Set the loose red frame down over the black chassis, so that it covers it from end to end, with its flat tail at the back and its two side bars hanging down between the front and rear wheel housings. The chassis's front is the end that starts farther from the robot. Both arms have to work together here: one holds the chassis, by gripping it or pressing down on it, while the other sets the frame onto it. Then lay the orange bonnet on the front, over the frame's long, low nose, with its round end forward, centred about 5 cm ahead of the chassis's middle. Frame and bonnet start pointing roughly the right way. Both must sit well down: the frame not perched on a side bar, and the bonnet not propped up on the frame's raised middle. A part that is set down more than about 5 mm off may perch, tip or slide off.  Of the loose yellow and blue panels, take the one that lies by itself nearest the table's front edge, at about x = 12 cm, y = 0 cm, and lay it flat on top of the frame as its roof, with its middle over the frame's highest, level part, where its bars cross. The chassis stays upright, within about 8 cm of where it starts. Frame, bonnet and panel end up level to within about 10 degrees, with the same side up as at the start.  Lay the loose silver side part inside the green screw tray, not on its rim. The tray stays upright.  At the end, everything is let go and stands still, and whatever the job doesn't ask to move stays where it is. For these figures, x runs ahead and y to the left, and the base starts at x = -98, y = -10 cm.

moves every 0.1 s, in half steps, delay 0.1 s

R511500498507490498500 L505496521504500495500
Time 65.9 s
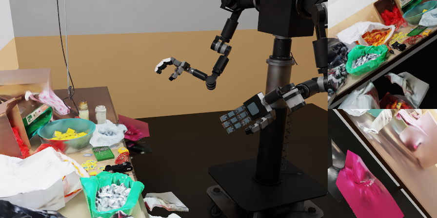C520 R510655834447577464551494414114e613614867 L594661627424530443441503580114e686614643 E500545

R522502499514480497500 L505488540506502494500
R537504498524466494500 L516480574511502487491
R546504495531456492500 L524474600516502480491
R550506497535452491500 L525470613518504479496
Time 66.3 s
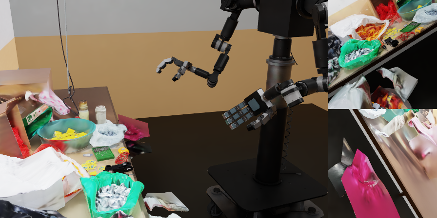C520 R516655831459584465569504428114e614611881 L599659640428543445441504580107e686614649 E500545

R553506496535450491500 L525470613518504479494
R553504496533450491495 L525470613516504478496
R552506498535452491495 L524470615516504478493
R552506498535452491500 L525470613518504479500
